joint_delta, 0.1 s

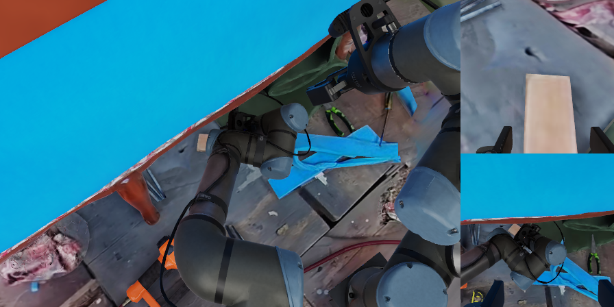R joints -74 -55 -112 -78 83 15, 374 -368 626, 46 -1 -89, -1 -100 0, 87. L joints -137 -167 -47 -58 129 -103, 597 -279 54, 47 45 -76, 79 -61 12, 76. Camera 153 0 1268, 30 -21 -93, -57 -82 0

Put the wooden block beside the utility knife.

L503496499506500504500
